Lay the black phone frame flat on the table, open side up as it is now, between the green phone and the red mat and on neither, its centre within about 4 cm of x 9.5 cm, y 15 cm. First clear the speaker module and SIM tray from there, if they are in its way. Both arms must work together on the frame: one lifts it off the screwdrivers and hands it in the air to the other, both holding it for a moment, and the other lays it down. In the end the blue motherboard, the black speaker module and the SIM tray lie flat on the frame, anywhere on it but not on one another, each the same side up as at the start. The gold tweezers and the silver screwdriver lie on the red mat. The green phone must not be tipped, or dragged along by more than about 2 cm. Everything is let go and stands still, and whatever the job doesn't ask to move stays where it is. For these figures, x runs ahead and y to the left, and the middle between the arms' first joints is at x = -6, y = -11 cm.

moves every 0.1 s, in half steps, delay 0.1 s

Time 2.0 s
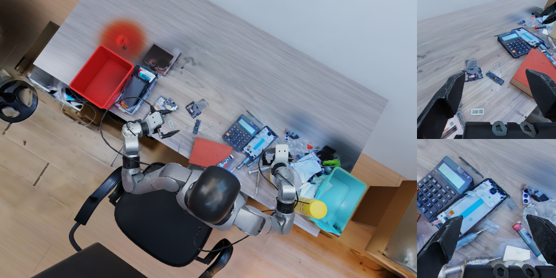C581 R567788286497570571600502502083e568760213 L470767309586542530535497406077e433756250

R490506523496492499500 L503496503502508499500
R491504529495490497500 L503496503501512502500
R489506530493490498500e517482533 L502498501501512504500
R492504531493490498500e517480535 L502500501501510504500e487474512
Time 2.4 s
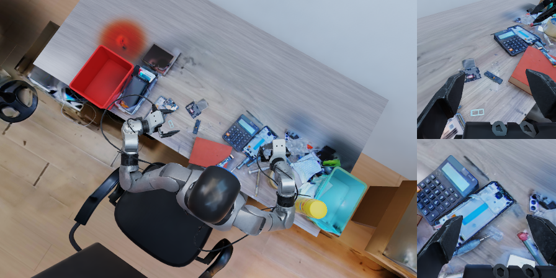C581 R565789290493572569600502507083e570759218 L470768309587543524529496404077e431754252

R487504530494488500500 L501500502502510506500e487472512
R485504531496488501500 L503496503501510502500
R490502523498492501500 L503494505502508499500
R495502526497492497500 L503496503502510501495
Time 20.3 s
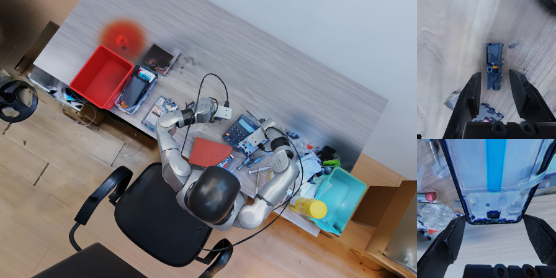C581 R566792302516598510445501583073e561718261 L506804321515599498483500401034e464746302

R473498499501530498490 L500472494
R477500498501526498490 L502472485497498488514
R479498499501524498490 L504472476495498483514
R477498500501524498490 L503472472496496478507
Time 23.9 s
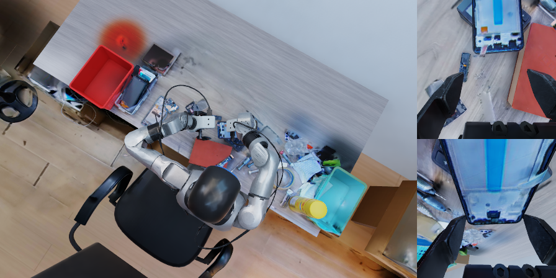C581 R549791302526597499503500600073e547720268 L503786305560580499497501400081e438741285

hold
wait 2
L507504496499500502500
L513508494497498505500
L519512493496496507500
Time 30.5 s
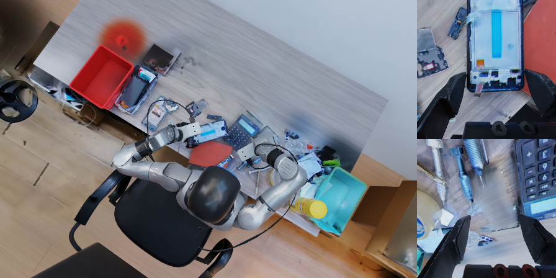C581 R556793284510599504455501589060e565710255 L487791298553584512528497404074e429741268

R497504472495480505500 L470496498504492501490
R497506474497482505500 L475494498504492499490
R495506474495480505495 L470498498504492501490
R495506474495480505495 L470500496504490501490
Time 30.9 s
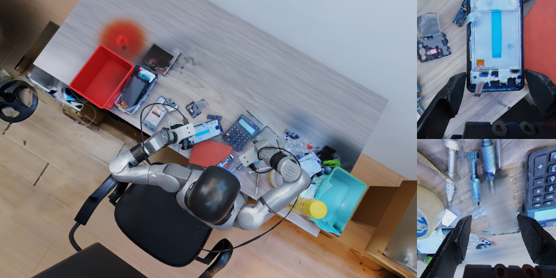C581 R556793279506600503445501584056e567709253 L481790297552583518534498406074e426738261

R495506472495480505500 L467500494502490501490
R496506470495480505500 L467500494502490501490
R497506472495482505500 L469500494502492501490
R495506472493480506494 L469502492501492502490e496478470
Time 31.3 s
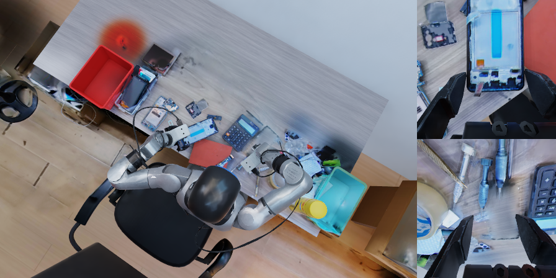C581 R556793276504600502437501578054e569709251 L476790296551583522540499408074e426737255

R495506472493480506494 L469502492501490502490e497474472
R496506470493480504500e516510483 L467502492501490502490
R496506470495480503500e518510481 L467502494502488499490
R493506473495480505500 L467502494501490502490
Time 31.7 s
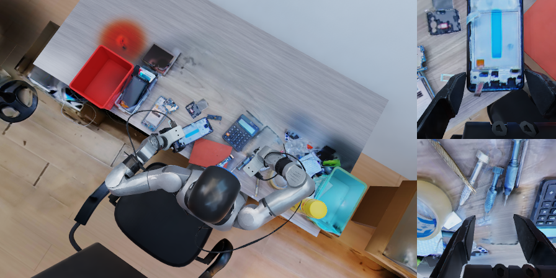C581 R556794272501600500430501571048e570709249 L471790295549583525546500411074e425734249

R492506471493478506495 L466506490501490502490
R493508465491478506495 L464508489499490502490
R494508460491476506500 L462512489499488502490
R494508462491478506500 L466512488499490502490
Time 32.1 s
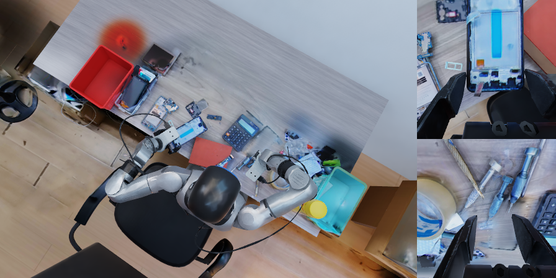C581 R556794268499600497421501561044e573710246 L465791294547583530552501415074e426733243

R494508462491476504494e514512484 L468516488499490502490
R496508460491474504494e514514484 L467520484497492503490e504488482
R493506458491472504500 L467520484497492503490e504488484
R493504467491476504500 L473518484497492503490
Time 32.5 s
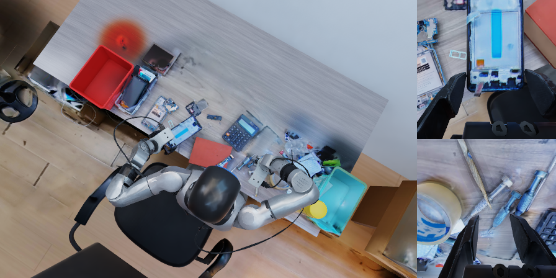C581 R557795263497600494414501552038e574710244 L461792294546583533556502417074e427733240

R493506467491478504495 L484520488496494501490
R496506468491480504495 L491526488
R496506468493480504500 L491528488
R493506467491482504500e511514487 L490528486
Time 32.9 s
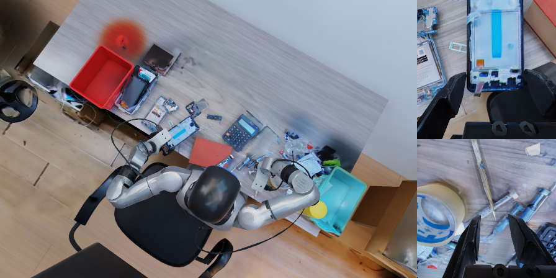C581 R557795259497599490408501539034e575711243 L459796294545583534558501419074e427734240

R494506469493484504500e511514487 L491524488
R493504473493484504492 L493522487
R494504477495484503492 L493518487
R494504477493486504500 L494516487
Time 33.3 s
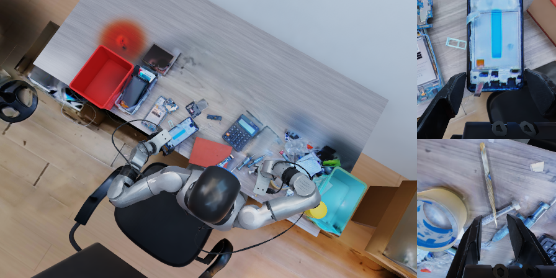C581 R557796256497599487405501532028e576712241 L458799293545583534558501419074e427736240

R494504477493488504500 L495514489
R493504475492490502500 L495514489
R492506477492490502500 L494514487
R492504477492490502500 L494512487
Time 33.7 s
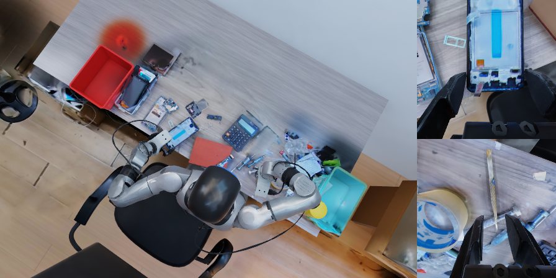C581 R557796254497599485404501526026e576712241 L458800293545583534558501419074e427737240

R494506477493490504500e506512492 L494512487
R494504477495490503500e508512490 L495512489
R492504479495490503500 L495514489
R493502481494488502500 L495516489
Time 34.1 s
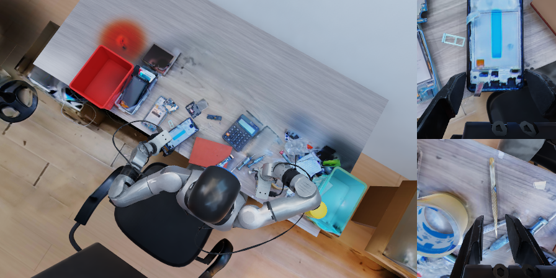C581 R557796251497599483402501522026e577713240 L458801293545583534558501419074e427738240

R492504479492490502500 L494516487
R492504477493490504500 L494516487
R492504477495490503500 L494516487
R493504481495494503500 L495512489
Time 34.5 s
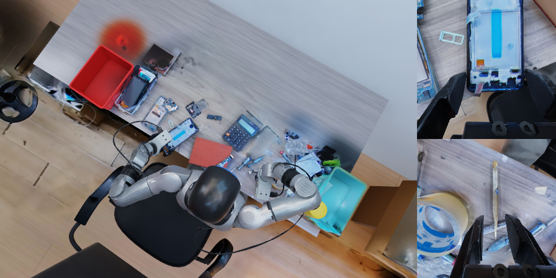C581 R557796250498598482401502517026e577713240 L458803293545583534559501419074e428739241

R493504483495496503500 L496508486
R492504486495498503500 L496506486
R493504487 L496504486
R494504487 L496504486
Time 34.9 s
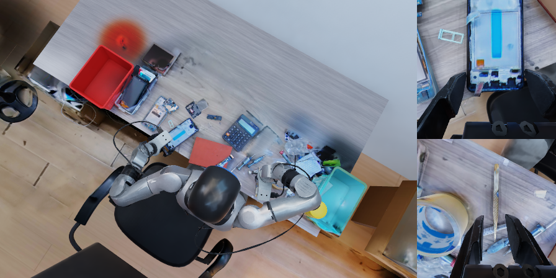C581 R557796249498598481401501515026e577713240 L458804293545583534559501419074e428739241

R495504489 L497504488
R496502493 L500504492
R497500497 L498502494
L499502496
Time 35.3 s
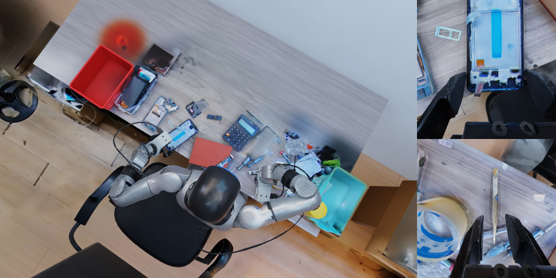C581 R557797248498598480401501514026e577713240 L458804292544583533559501419074e428739240

hold
hold
hold
R497512495 L500500500502498499514
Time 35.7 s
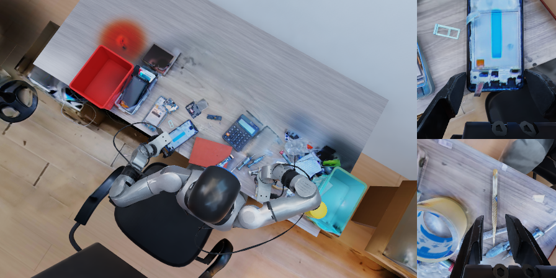C581 R556797248498598480401501514026e577713240 L457805292544584532559500419074e428739240

R493522489 L500500500502498499508
R496520493 L500500500500500500506
R499522498
R502528501
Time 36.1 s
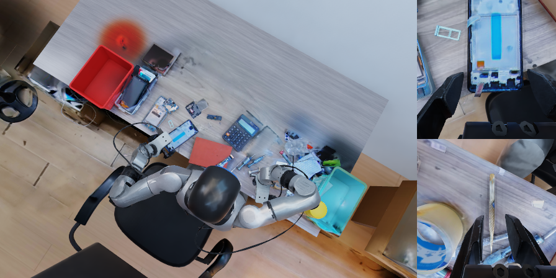C581 R555800246496598479401499514026e577716241 L458804292544583533559501419081e428739240

R502534501
R505524505
R505516505 L498488501
R505514503 L499476502499502502500
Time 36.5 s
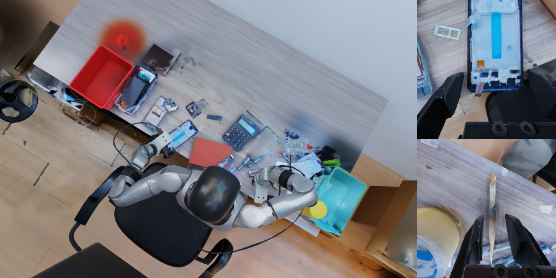C581 R555804246497598479401500514026e577720242 L457804292544584533559501419081e428739240

R502512501 L502474506
R502506501 L507476517499512502500
R502502501 L504480524497520505500
L503482526497522505500
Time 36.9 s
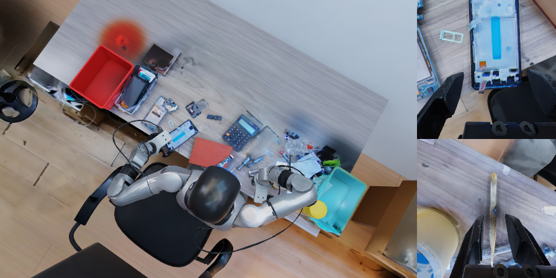C581 R555806246497598479401500514026e577721243 L457801293543585529554502416081e427736242

R502502501499500498479 L499488529497522505500
R502502501499500498479 L500492531496524507500
R502500499499500498491e504506493 L500494533496526509500
R502500499e504506493 L499494533497526511500
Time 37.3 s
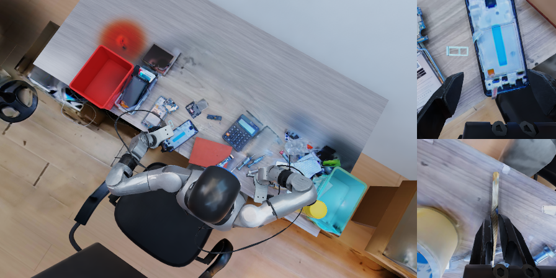C581 R555806246497598480401500513008e577721243 L458799298543588520540501408081e425734251

L497494534499528511500
L496496532499526511500
L496498532499528511495
L497498534499528511495
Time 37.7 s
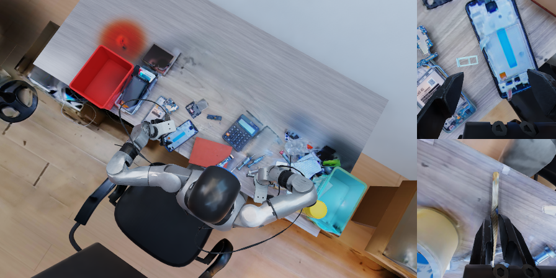C581 R555806246497598479401500514008e577721242 L458798303541591510523501403080e426733261

L496496532499528511500
R500492500 L496496532499528511500
R500484500 L497496534501528512500
R498480501 L497496534503528512500
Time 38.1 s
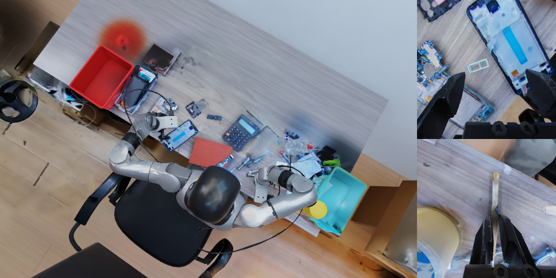C581 R556805246498598479401501513008e578721242 L458798308536593502504500400077e428732269

R496474499 L495498528501524510500
R495468497 L495498526500522508500
R495464497 L496498524502520508500e513504526
R493464498 L494498524503520510500
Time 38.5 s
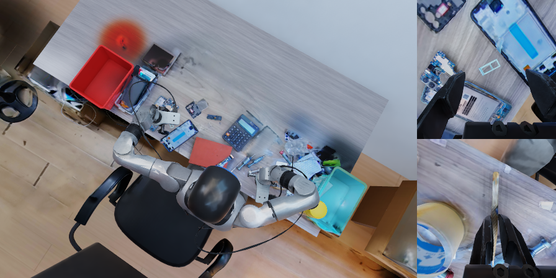C581 R556801247499598480401502513008e578718241 L459797313531595497488500401077e431730276

R493476498 L494498518502514508500
R493480496 L493498520503518510491
R493480498 L495496528503524512491
R494478500 L495494536506528513495
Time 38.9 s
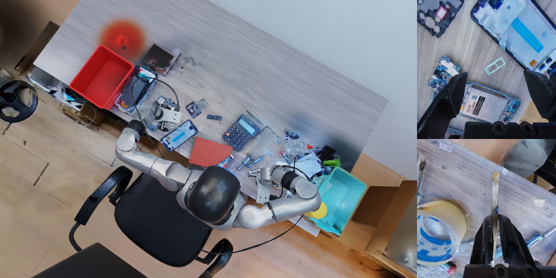C581 R556797247499598480401502513008e578714239 L459797316527596494477500403070e433732280

R494486500 L490500532504528514500
R493492498 L486500526502526514500
R494496500 L489496530504526514500
R494496502 L489496521503518512500
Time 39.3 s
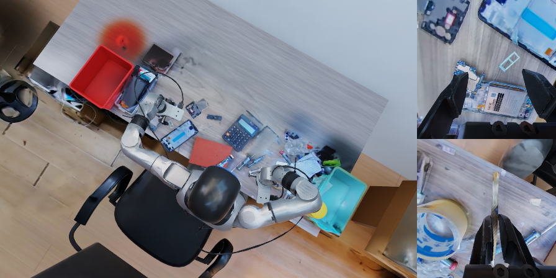C581 R556795246499598479401502513008e578713238 L460797322520598492460501408068e436736284

R496496501 L492496523504518509500
R496496501 L495492526506518509500
R496498501 L498490530508518506500
L495492526506516507500
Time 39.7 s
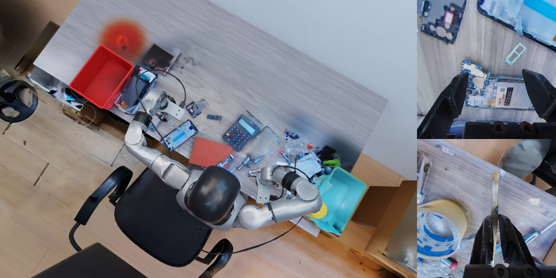C581 R556795246498598479401501513008e578713238 L460797325514599491449500414068e438739287

L496492524506516507500
L496490524506514507500e513490517
L495490522505512505500e512488515
L497492519505510503500
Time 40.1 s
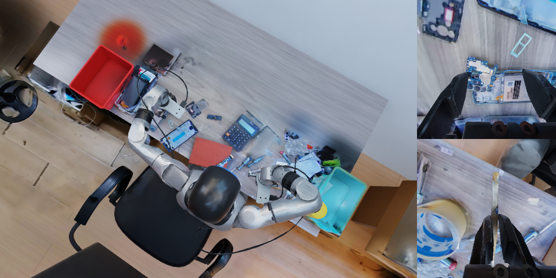C581 R555795246498598479401501514008e578713238 L459796328508599492439498420068e441740289

L498492517504510501500
L501490520507510502500
L501490520507510502500
L499490521507508502500
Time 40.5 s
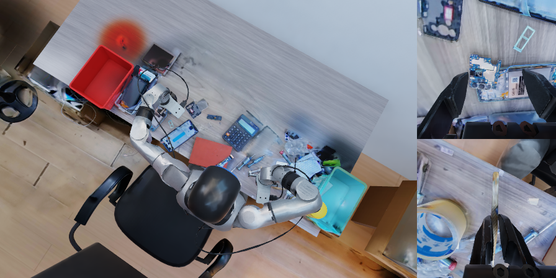C581 R555795246498598479401501513008e578713238 L459797330507599492435499424068e443740291

L499488521507510502500
L501488518507506502500
L501488518505506503500
L501488520506508500500e512486513
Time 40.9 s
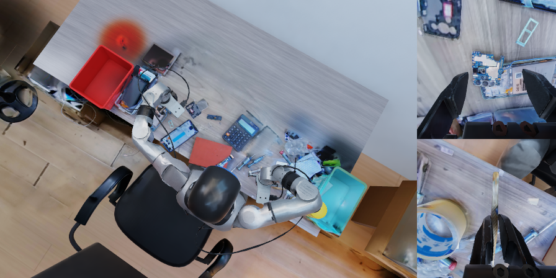C581 R555795247498598479401501513008e578713238 L459797331505600494431499427068e444740292

L502488522506510500500e512484513
L498492517505508503500
L503492512
L503490512
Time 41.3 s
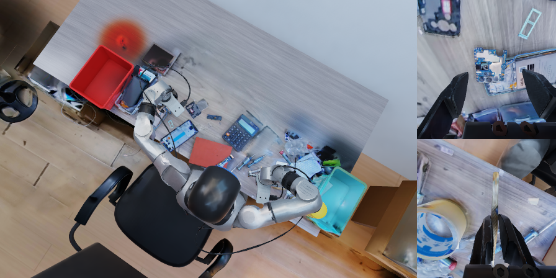C581 R555795247498598479401501513008e578713238 L459796333502600495427498432068e446739294

L501488512
L503488512
L503488512
L503488512
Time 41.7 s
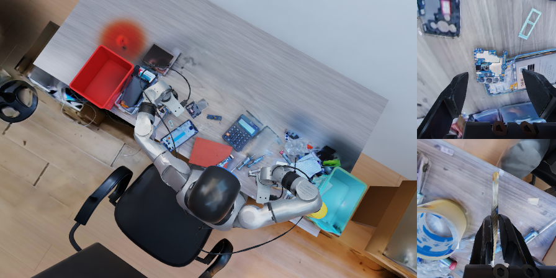C581 R555795247498598479401501513008e578713238 L459796333502600494427498432068e446739294

L501492510
L500494506
L499496502
hold
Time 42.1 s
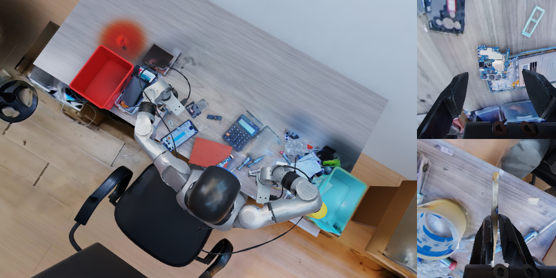C581 R555795247498598479401501513008e578713238 L459795334503600496427499431068e446739295

hold
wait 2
R495490503500502500500 L498512501
R491478506500506500500 L495522503
R490482503 L494520502
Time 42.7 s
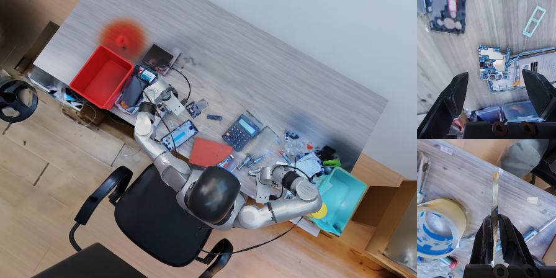C581 R555794247498598480401501514008e577712238 L459796335503600496427500431068e447739295

R483490505501510502500 L496518501
R477494508501514502500 L500516500
R471494516500516500500 L500520500
R472494518500518500500 L502520499
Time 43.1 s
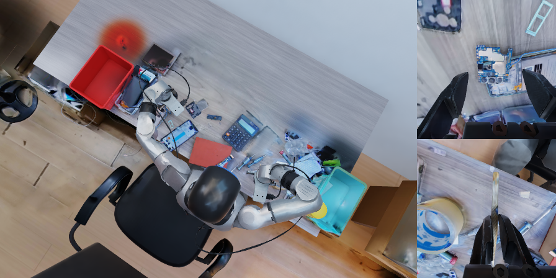C581 R552792249497598480402501520008e577711239 L459799335503600496427500431068e448741295

R474494517502518499500 L502520499
R474496517502518499500 L500514500
R472498518502516499500 L500510500
R470498518500518500500 L502508499
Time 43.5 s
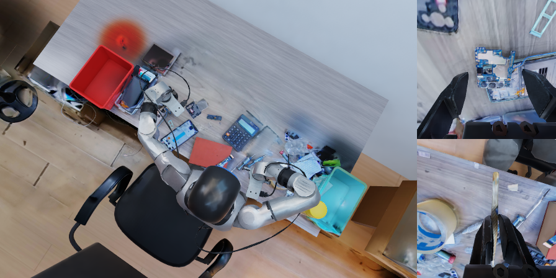C581 R547791252495598481405501530008e575711242 L458802335503600496427500431068e449742296

R470500518501518502500 L504508499
R469500516501520502500 L504506499
R477500514502516499500 L502506499
R477498514502516499500 L502504499
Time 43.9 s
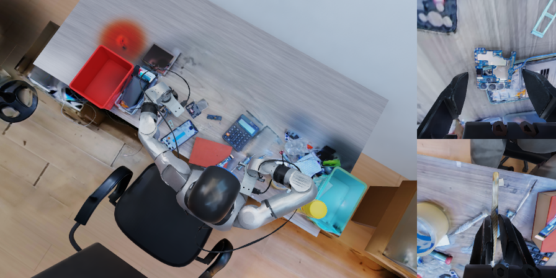C581 R542791255493598483408501540008e574712246 L458803335503600497427500431068e449742296

R475500515500516500500 L502504499
R472500518500518500500 L503504497
R470500518500518500500 L501504498
R473498522502520499500 L501504498
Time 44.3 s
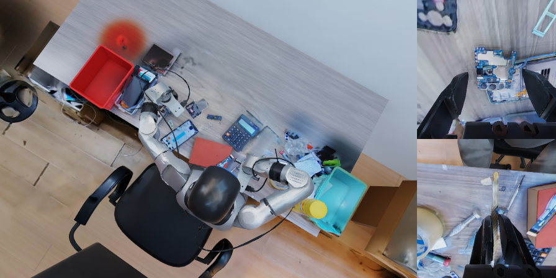C581 R537791257492598483412501548008e572713250 L458803335503600497427500431068e449743296

R478498518502516499500
R478498518502516499500 L501502498499502498469
R476500519502516499500 L501502498499502498469
R472500520502518499500 L500500500500500500482
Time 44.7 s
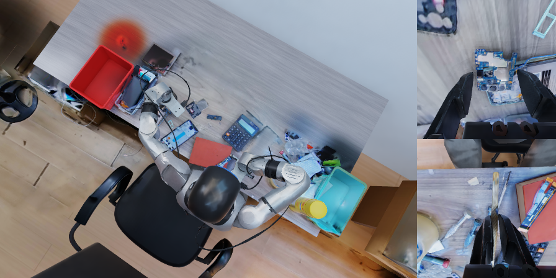C581 R533791260491598485417501556008e569715253 L459803335504600496427500432052e449743296

R473498522502520499500 L498500501500500500488
R471498522502520501500 L498498501500498500488
R477498521502516501500 L500498500500500500488
R477498521502516501500
